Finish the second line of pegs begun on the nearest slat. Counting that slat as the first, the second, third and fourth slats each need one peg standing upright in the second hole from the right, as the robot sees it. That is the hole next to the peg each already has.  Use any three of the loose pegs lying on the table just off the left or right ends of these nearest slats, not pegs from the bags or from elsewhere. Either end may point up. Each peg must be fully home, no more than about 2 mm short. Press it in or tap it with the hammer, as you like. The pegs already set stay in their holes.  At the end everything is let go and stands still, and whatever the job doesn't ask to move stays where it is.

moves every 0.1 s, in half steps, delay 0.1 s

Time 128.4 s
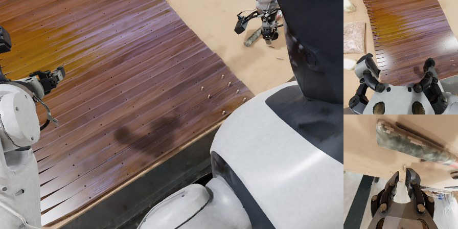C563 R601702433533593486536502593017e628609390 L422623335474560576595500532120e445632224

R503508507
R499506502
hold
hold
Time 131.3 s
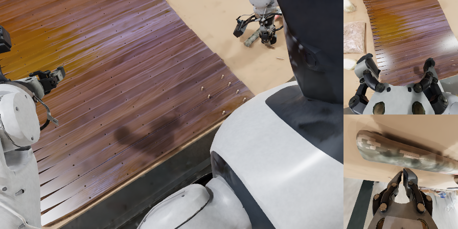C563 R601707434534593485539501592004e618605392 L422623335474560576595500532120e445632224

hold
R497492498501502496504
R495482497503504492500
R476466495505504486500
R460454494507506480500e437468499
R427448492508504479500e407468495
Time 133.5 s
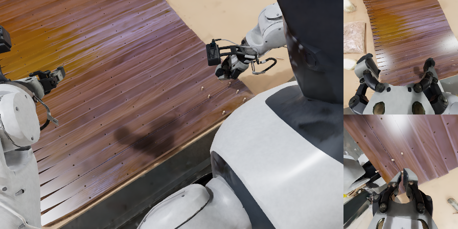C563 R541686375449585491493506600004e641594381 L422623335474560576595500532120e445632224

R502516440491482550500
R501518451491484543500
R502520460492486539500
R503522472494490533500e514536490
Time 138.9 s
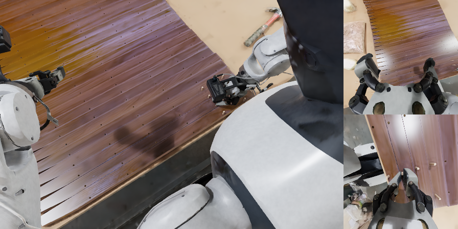C563 R539700359448584483466499594004e634601387 L422623335474560576595500532120e445632224

R500500500500500500497
hold
hold
hold
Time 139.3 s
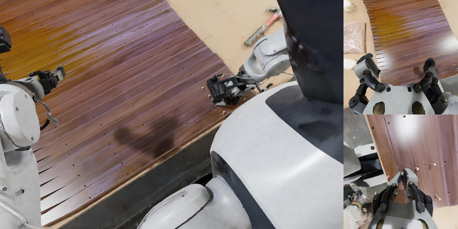C563 R539700359448584483467499594004e634601387 L422623335474560576595500532120e445632224

hold
R503498500500500500515
R503494500500500500515
R501484498496498502510
R501474496492494504500
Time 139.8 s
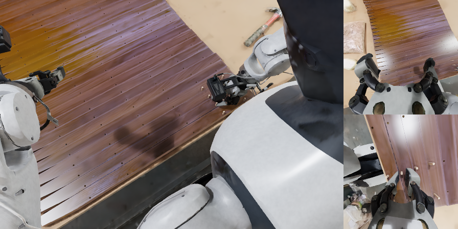C563 R539700360448583482466499594016e635601387 L422623335474560576595500532120e445632224

R496470499486490510500
R493472500480488515500
R484468498470486521523
R479464492463482525523
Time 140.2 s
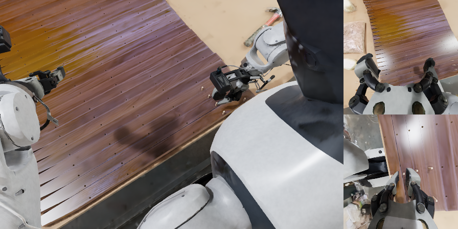C563 R538693357443575466457508590021e639603385 L422623335474560576595500532120e445632224

R465464487457478529514e480536515
R455464480455476532500e453544528
R439466471452476532500
R431468465451474531500
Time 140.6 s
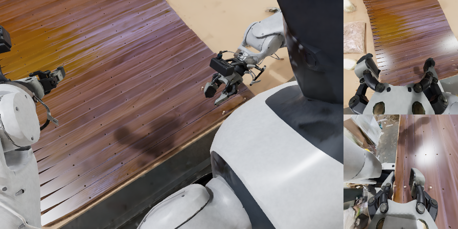C563 R530684353438545436439523575039e633609388 L422623335474560576595500532120e445632224

R449472488456478527500
R472474515462484522500
R521488547475494514500
R564502565485498507500
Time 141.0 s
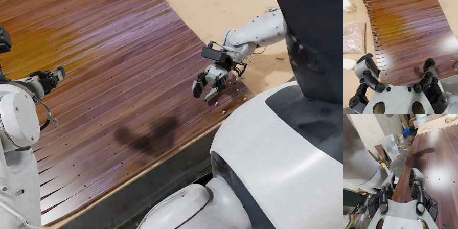C563 R522676352443510418423530557039e619617392 L422623335474560576595500532120e445632224

R599510586505510493500e535444493
R609512595522522486500
R597502584534530483500
R581500568541532478500
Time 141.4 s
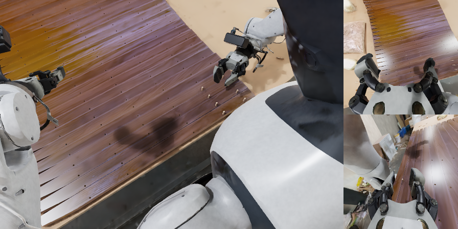C563 R541679369436518425431529566039e626607390 L422623335474560576595500532120e445632224

R560492550540528479500e580414447
R546490538537526482500e555418448
R539492528532522483500
R533492523527518487500
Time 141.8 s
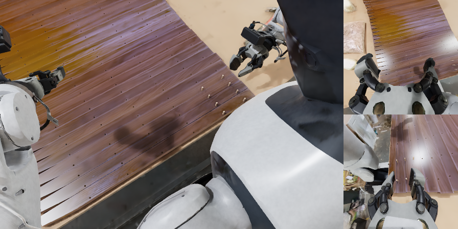C563 R553680380428547449450517585039e642592380 L422623335474560576595500532120e445632224

R526496521524516487500
R524496517524516487500e501440464
R519498511521512488500e495446469
R517500507515510489500
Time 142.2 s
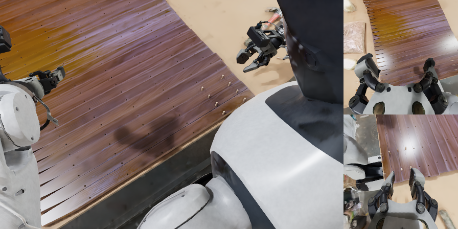C563 R559680385428562468462505593039e646582372 L422623335474560576595500532120e445632224

R509500504509506494500
R507500500507504497500
hold
hold
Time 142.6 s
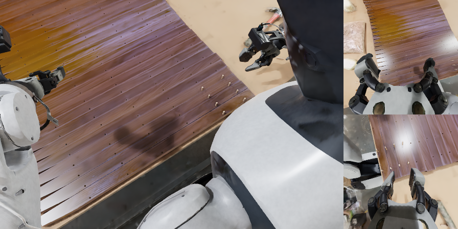C563 R561680386429566476467499594039e646577369 L422623335474560576595500532120e445632224

hold
hold
hold
hold
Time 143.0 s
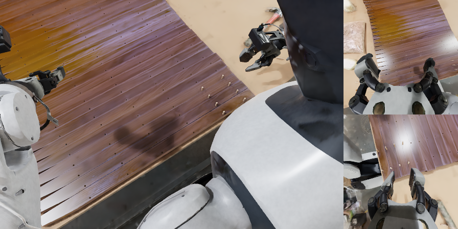C563 R561680386429566476467499594039e646577369 L422623335474560576595500532120e445632224

hold
hold
hold
hold
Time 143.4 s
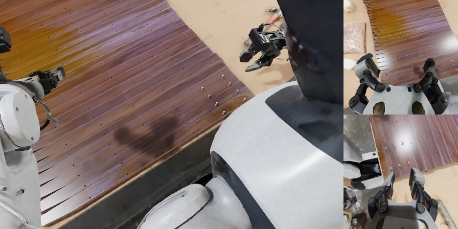C563 R561680386429567476467499594039e646577369 L422623335474560576595500532120e445632224

hold
hold
hold
hold
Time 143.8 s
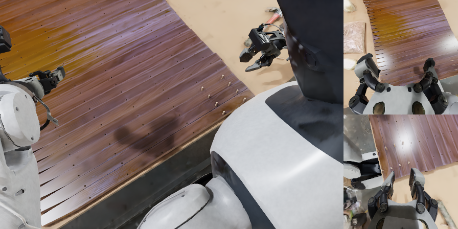C563 R561680386429567476467499594039e646577369 L422623335474560576595500532120e445632224

done
